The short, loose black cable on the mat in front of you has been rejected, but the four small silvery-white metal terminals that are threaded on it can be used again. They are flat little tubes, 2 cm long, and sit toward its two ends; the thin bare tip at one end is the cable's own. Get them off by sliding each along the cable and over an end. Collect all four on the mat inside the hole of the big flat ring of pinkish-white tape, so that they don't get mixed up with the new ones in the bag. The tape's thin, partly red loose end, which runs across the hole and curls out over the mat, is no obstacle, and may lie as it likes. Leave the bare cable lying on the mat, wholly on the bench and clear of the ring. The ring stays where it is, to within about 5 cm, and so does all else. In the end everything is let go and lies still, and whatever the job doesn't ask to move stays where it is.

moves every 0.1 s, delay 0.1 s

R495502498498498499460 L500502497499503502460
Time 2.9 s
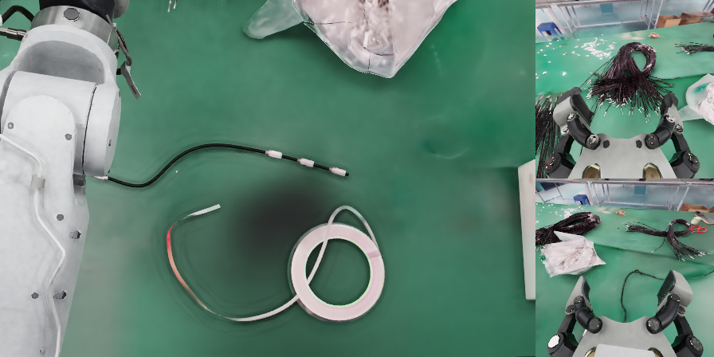C575 R631671333472523593596500529121e628666198 L484667356512526596599500488120e465663217

R489504496497496497460 L500504494498505503460
R478507492495492494465 L498507487496509506464
R470511488492490491484 L497510482495513508483
R479506492494493494494 L495507489497508506494
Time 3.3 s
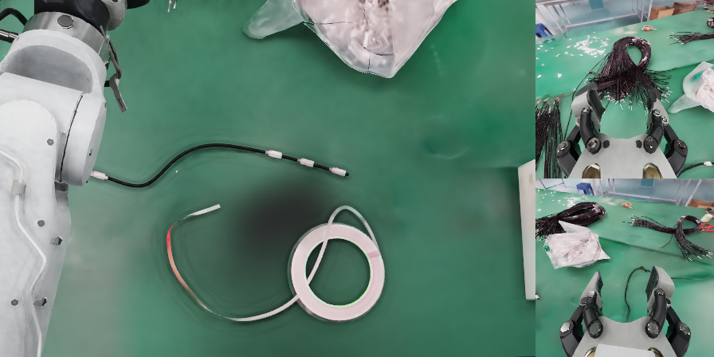C575 R625674330467531589593496536077e630666198 L486669352521530593597505476076e461661216

R478505492495493494500 L495507489497508506500
R472509489492490492500 L498509484495512507500
R477507491494492494500 L495507489497508506500
R478506492495492494500 L496507488497509506500
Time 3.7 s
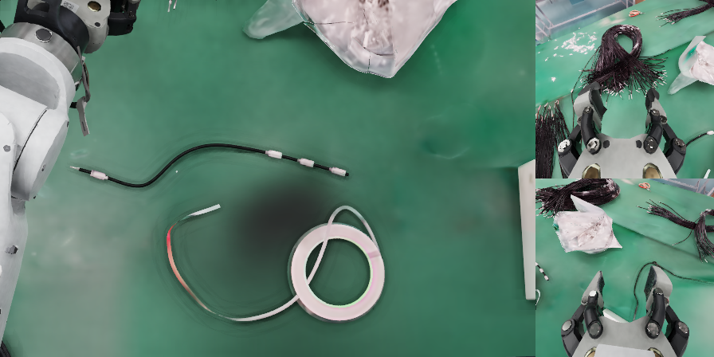C575 R615677326461543581588491547073e633665197 L485673346531538587592512462072e453658213

R472509490492490492500 L498510482495513508500
R479504494495493495500 L495507489496508506500
R479503494496493495500 L497506489497508506500
R473509489493490492500 L498509484495513508500
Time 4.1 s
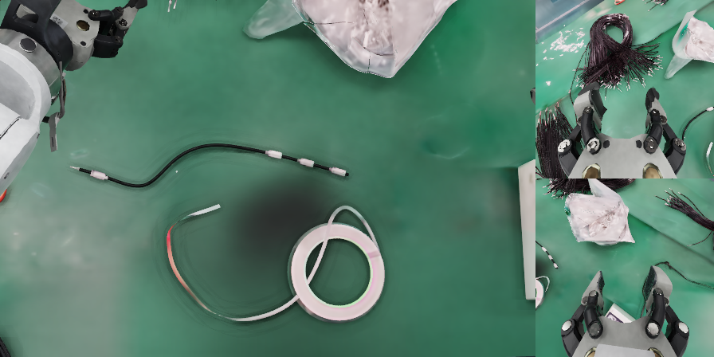C575 R606681321457555571581488558073e636664200 L485676340541546579583518447072e446653213

R478504493495492495500 L497507489497508506500
R479504494495493495500 L496506490497508506500
R473510490493491492500 L499509484495513507500
R476506493495492494500 L497507489497509506500
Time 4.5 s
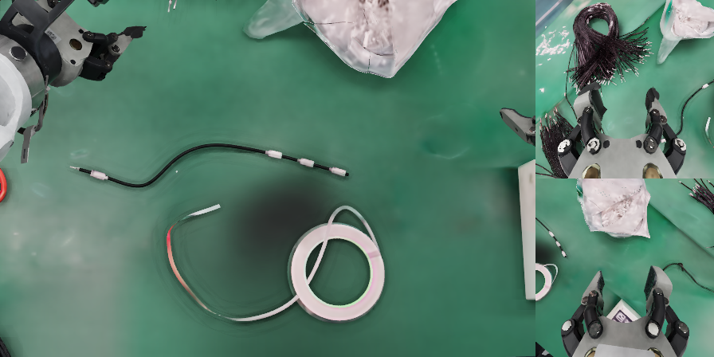C575 R598685317455565561573487567073e638664204 L485679335547554570573521435072e441650213

R478507493495492495460 L497506490497508506500
R474513490493490493460 L499509485496511507500
R477511492494492494464 L498507489497509506500
R477511493494492494483 L498509488496510506460
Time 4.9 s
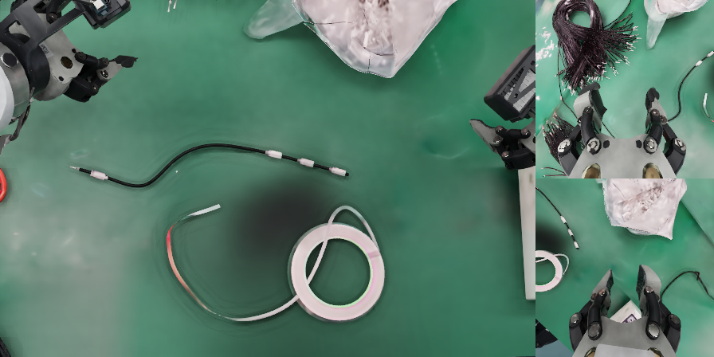C575 R588689313455574550563487577036e639664210 L484682329551562560561523424072e436645214

R474515491493491493494 L498511484495513508460e482479510
R478512493495493495500e508496519 L497509489496509506464e482478509
R478511493495492495500e510495522 L498510489497509506483
R476516490493490492500 L499514484496512508493
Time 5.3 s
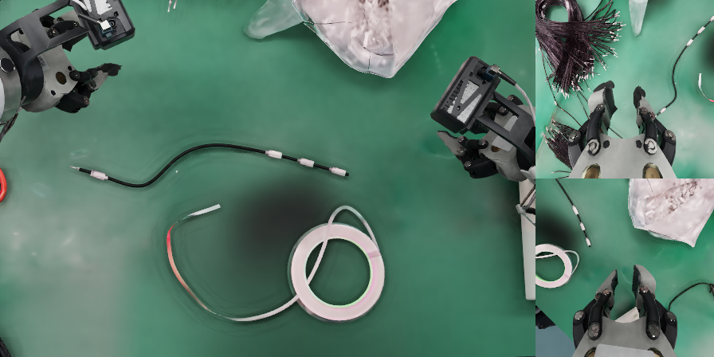C575 R579695309457582538553489584025e638664217 L484686324554570548547523414028e430639217

R479512493494493494500 L498511489497509506500e489482510
R477511494494493495500e501496526 L497511490497509506500e488479512
R474515491493491493500e501494532 L496514485495512508500
R480513493495492493500 L498512488496510506500
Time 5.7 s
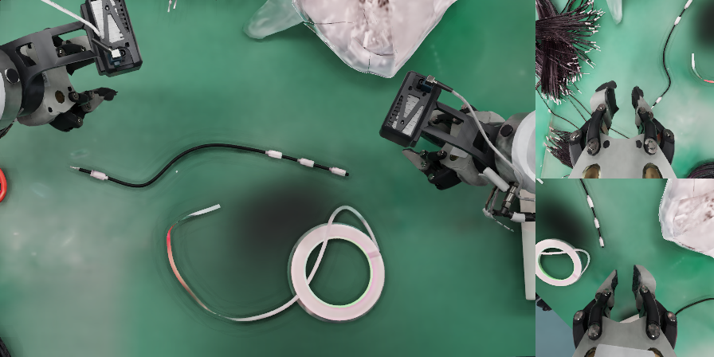C575 R570701305462589525542493590025e637664227 L483691318554577535530521407024e427633221

R478513493494492494500 L498511489497509506500
R473515490492490493500e489495532 L498514485496512507500e494485513
R477511492494492495500e497491529 L499511489497509506500e493482514
R487507498497495496500 L495512488496510508500
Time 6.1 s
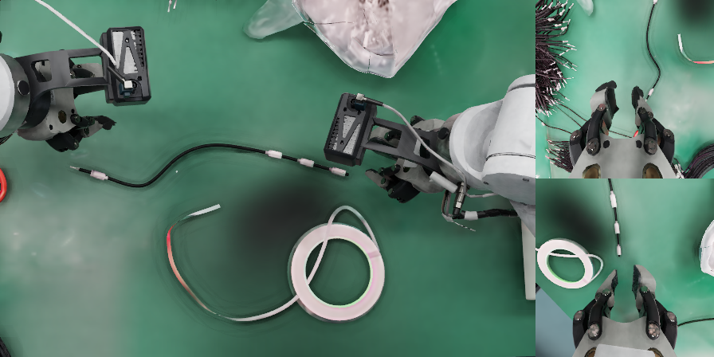C575 R561707300468594512530498595025e634662237 L483696312551583522514517403024e425630225

R489507497497496496500 L497515483495514509500
R491504497498497498500e503491516 L497517481495515509500
R497500500e510489514 L495515483495514509500
R504500503 L497510490497509506500e499479520
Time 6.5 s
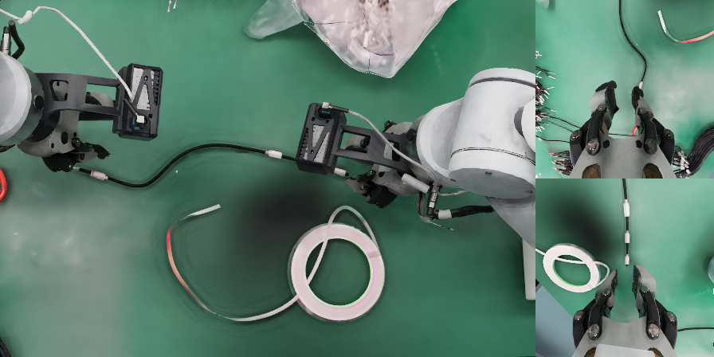C575 R556709299471596507525501597025e633660244 L483703305544590506494510401024e423622232

R502500502 L496507493498507505500
Re511489510 L496508492498507505500
Re514486513 L498507493498507504500
R503500502 L500506494498506504500e503488514
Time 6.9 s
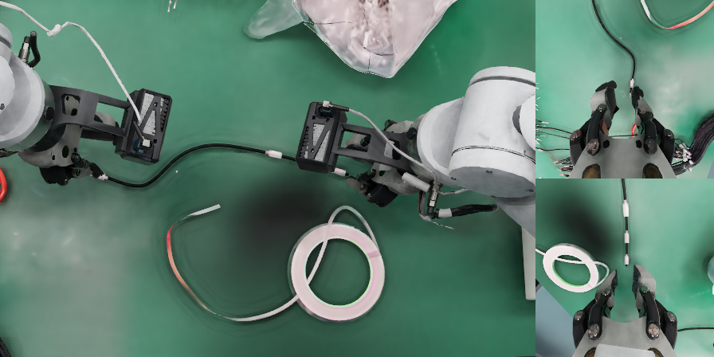C575 R556709299471596507525501597025e636657247 L482707301538593498482505402024e423616238

L499505496498505504500
Re511487511 L499502498499503502500
Re513483514 L499503497499503501500
R504500501 L499504495499504502500
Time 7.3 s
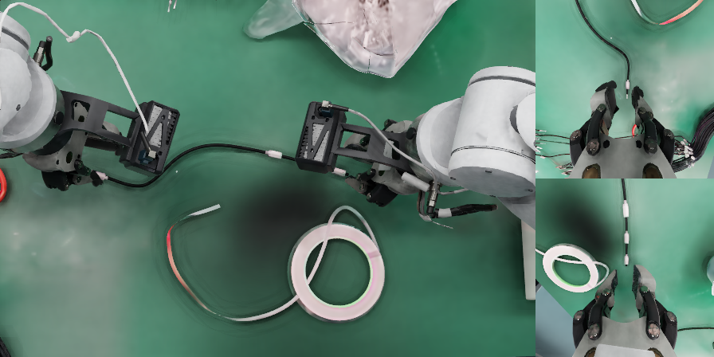C575 R556709299471596507525500597025e638654250 L482708299534594494476502403024e424613242

L499504495499504503500
L499502498499502502500
Re507490508
Re506491507
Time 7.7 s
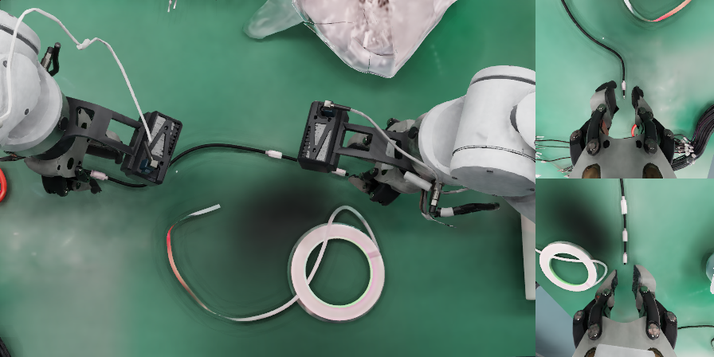C575 R557709299472596507525500597025e640652251 L482710297531594491472500404024e425612244

hold
hold
hold
R499502500 L501501500
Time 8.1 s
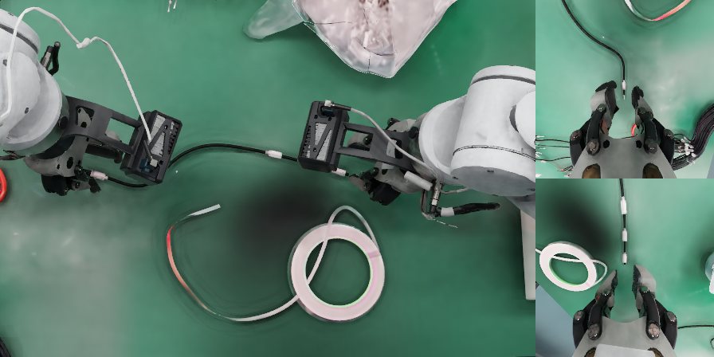C575 R557709299472596507525500597025e641650253 L481710297531595491472500404024e425612244

R499503501 L502502499
R498505501 L504504499
R497505501e503492508 L505506498e503493508
R497504500e504489510 L504505497e502491508
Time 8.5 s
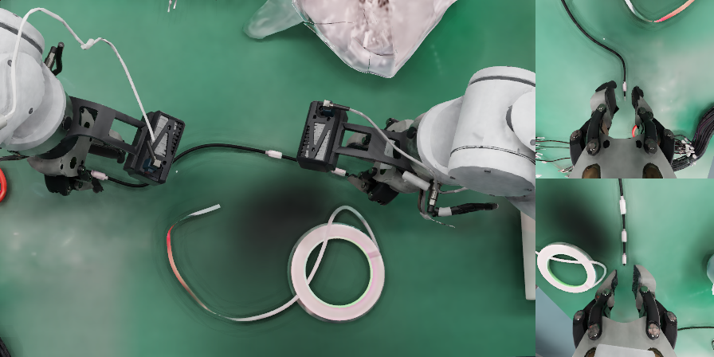C575 R556710299472596507525500597025e641650253 L483711297531595491472500404024e425612245

R500504502501501499500 L502503499
R499506502 L504504500
R498506500 L504504499
R497506499e501494506 L504505498e503494507
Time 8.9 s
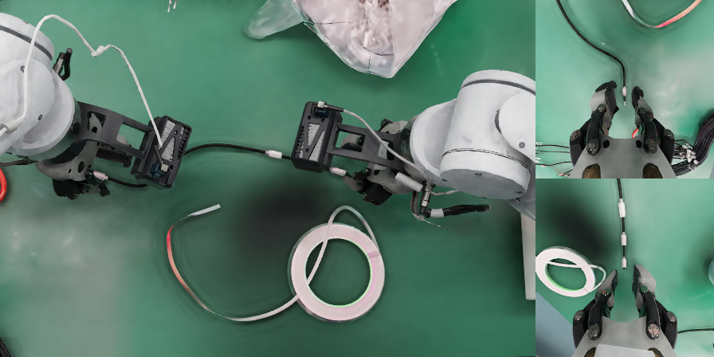C575 R556712300472596508526499596025e641648256 L484712297531595491472500404024e426610248

R497506499e501493508 L505506498e504493509
R500504502 L503504499
R500505502 L503504499
R498506501 L504505499
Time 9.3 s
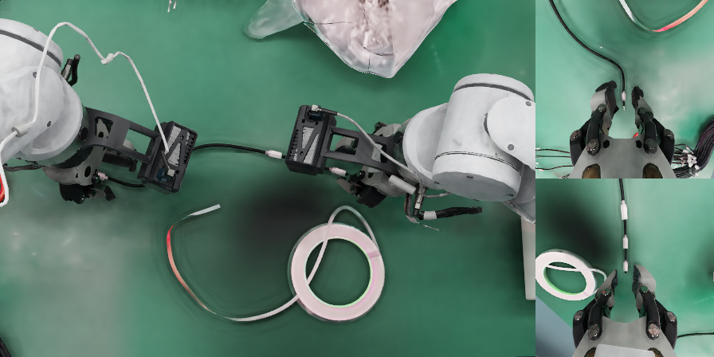C575 R555714300472596508526500597025e641647257 L485714296531595491472500404024e427609250

R497505500500501500500 L504504498
R497505499 L503505498e503493507
R498505499e500495505 L502505498e504492508
R499505499e501494506 L500504500
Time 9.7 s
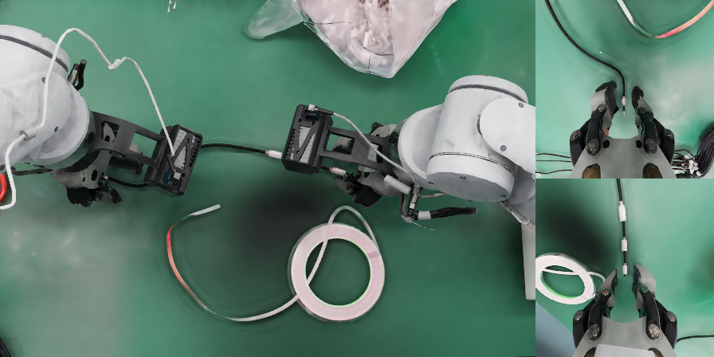C575 R554716300472596508527500596025e640647257 L487716295531595491472500404024e428608252

R501504502 L500503501
R502505502 L501503501
R501505501 L500504500
R500504500 L500505499e503495505
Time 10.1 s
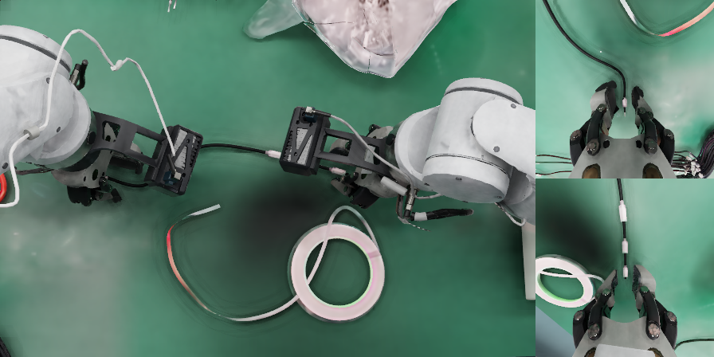C575 R554717300472596508527500596025e640646259 L487717296531595491472500404024e429608253

R500500500 L500500500
L500500500500500500500
hold
hold
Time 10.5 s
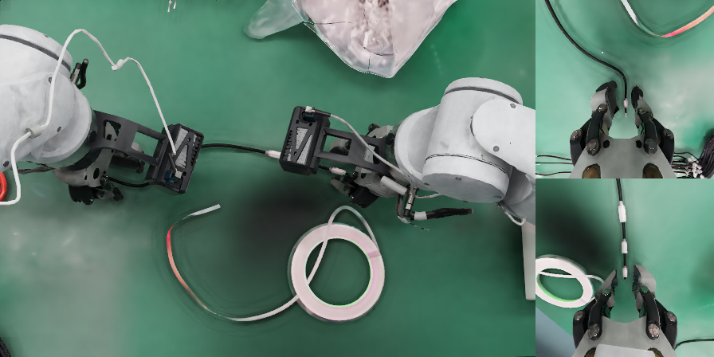C575 R554717300472596509527499596025e640646259 L487717296532594491472500404023e430606254

hold
R499500500500500500491 L500501500500500500486
R499502500500500500491 L500501499500500500486
R499504501500500500479 L501502499500500500481
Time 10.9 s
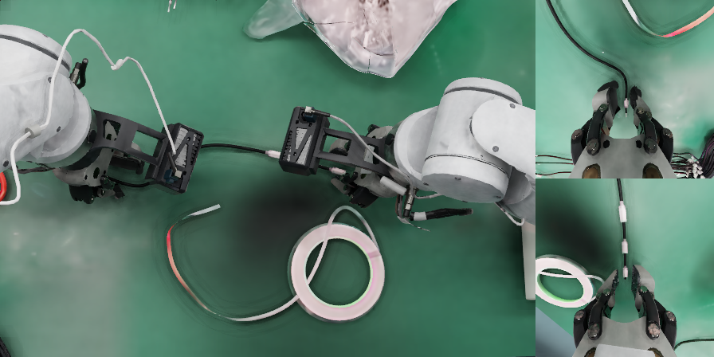C575 R553717300472596508527500596020e640646259 L487717297532594491473500404015e430606254

R500503501500500500483 L501502499500500500489
R501502500500500500493
R501501500500500500494
R501501500500500500494
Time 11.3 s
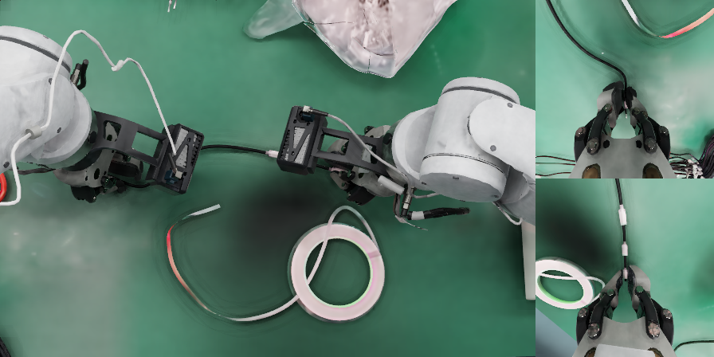C575 R553717300471595508527500596008e640646259 L488718296532594491473500404002e430607254

R502501500
R501502500 L500500500
R501502500 L500499500
R502502500 L499499500
R500500500 L500500500
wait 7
R503499500 L500499500
R505498499500499500494
R514496497500495500494 L500498500
R520495497500491500494 L500498501
R514495500500494500494 L500498501e502493504
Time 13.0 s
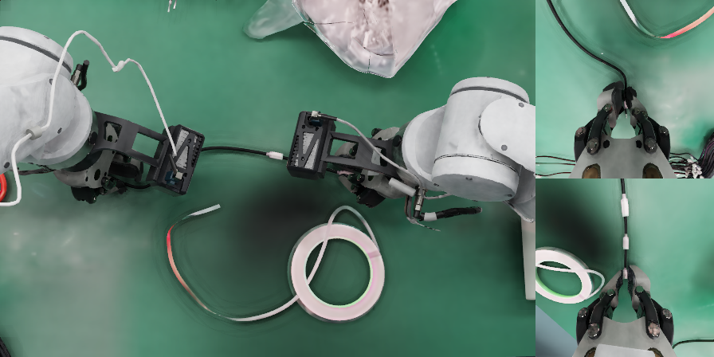C575 R557717299472596506522500598008e642645258 L488717296532594491473500404002e430606255

R510493500501497500494 Le502492505
R509491498501497501494
R511492499500497501494
R508493500
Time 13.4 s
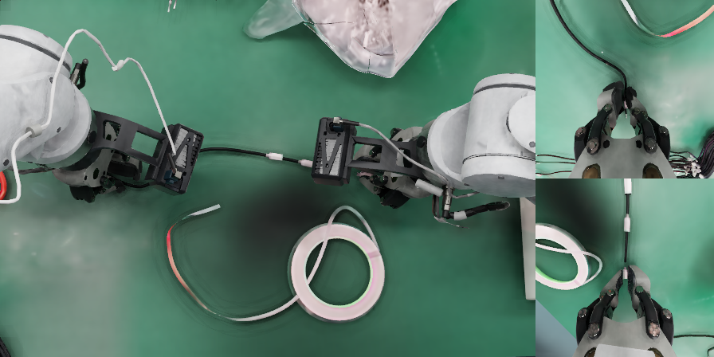C575 R562715298472596505516500599008e647642257 L487717296531595491473500404002e430604256

R506493501501499500494
R503494500 Le503493505
R503494500 Le503492505
R504493500
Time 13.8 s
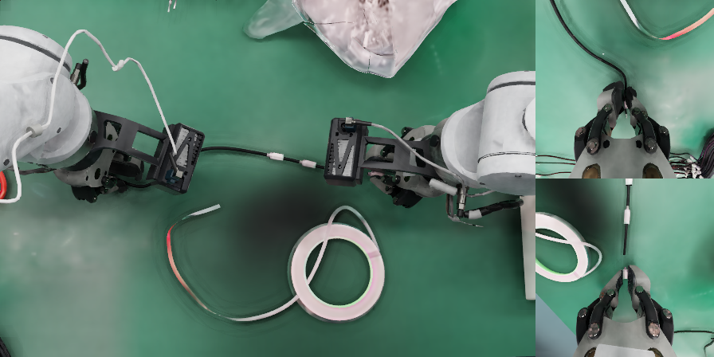C575 R564713298472596504515500599008e649641257 L488717296532594491473500404002e431604256

R504492500e507491502
R502494501e505492503
R501496501
R500498500
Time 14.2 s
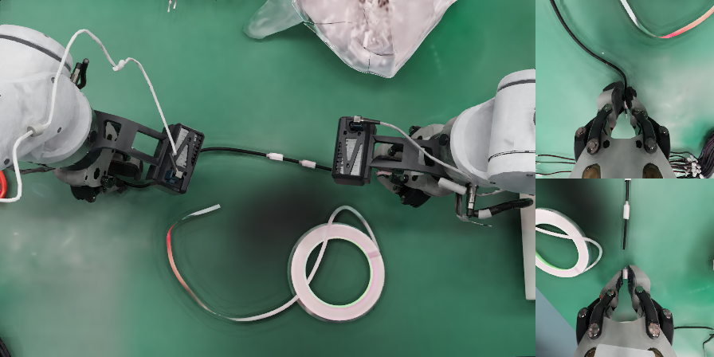C575 R566712298472596505515500599008e651639257 L488717296532594491473500404002e431603257

hold
R499498500
R499498500
hold
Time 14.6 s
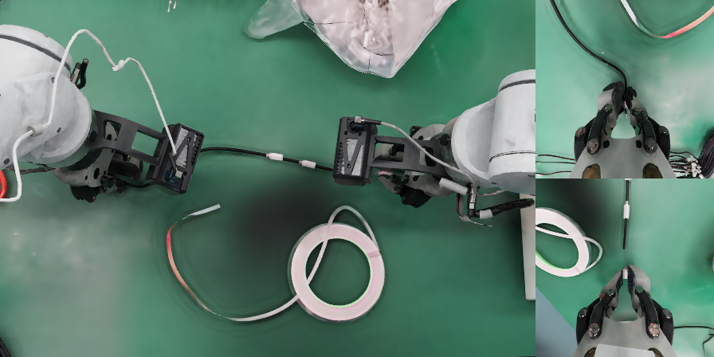C575 R566711298472596505515500599008e651638257 L488717296532594491473500404002e431603257

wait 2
R495497494
R491494488500501500494
R484493479499503501494
R479494472499504501494
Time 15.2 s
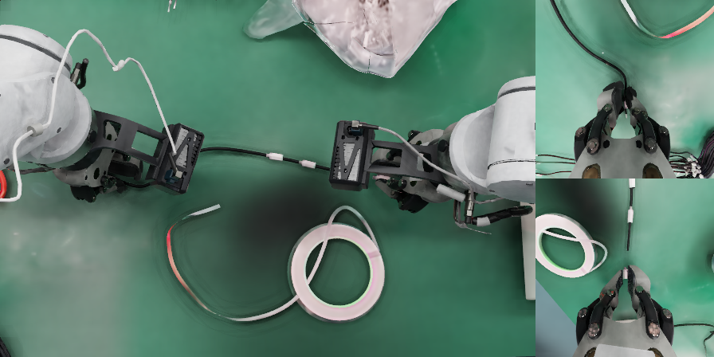C575 R564709296471596506517499599008e651639257 L488717296532594491473500404002e431603257

R480496474
R480499473500502500494
R479501472500504500494
R477501469499502501494e490506504
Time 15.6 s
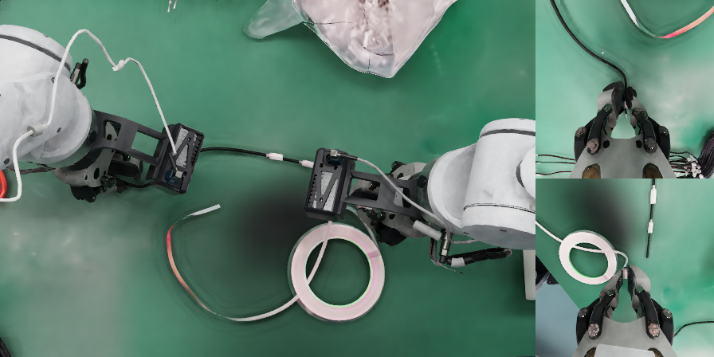C575 R557708286472596508523499597008e649642256 L488717296532594491473500404002e431603257

R481504475499502500494e491503505
R486506482
R489506485500500500494
R491506487
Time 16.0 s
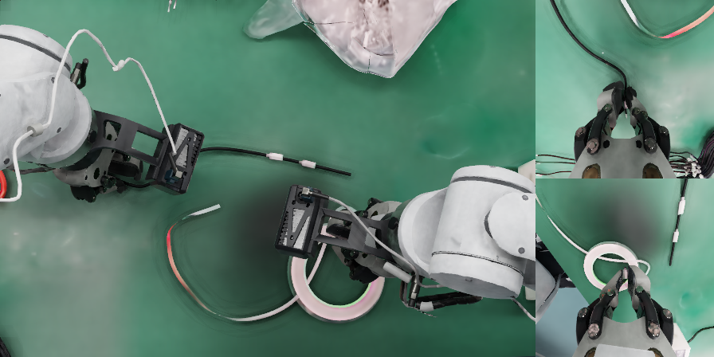C575 R551710277472596508526500596008e645644257 L488717296532594491473500404002e431603257

R493503491
R496505494e498497505
R497507496e499496506
R498507498
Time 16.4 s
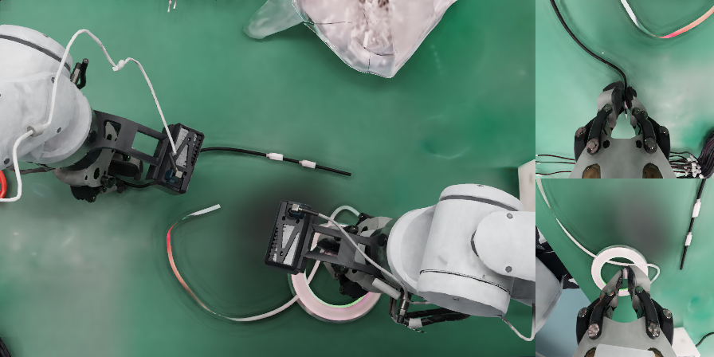C575 R549712273472596508526500596008e644645257 L488717296532594491473500404002e431603257

R497506498
R497505498
R498506498
R499506499
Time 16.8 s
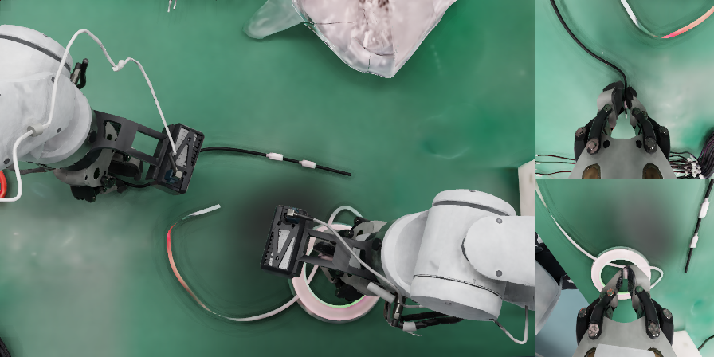C575 R548714273472596508526500597008e643644258 L488717296532594491473500404002e431603257

R500504499e500497503
R499502499e500497504
hold
hold
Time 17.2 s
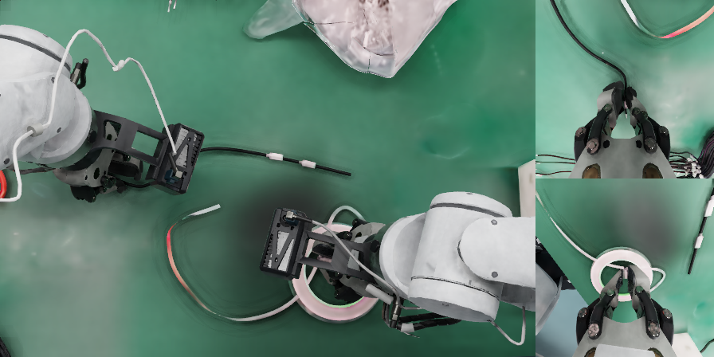C575 R548715272472596508526500597008e643644258 L488717296532594491473500404002e431603257

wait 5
R500500500500501500514
R500500500500501500511
R500500499500500500507
hold
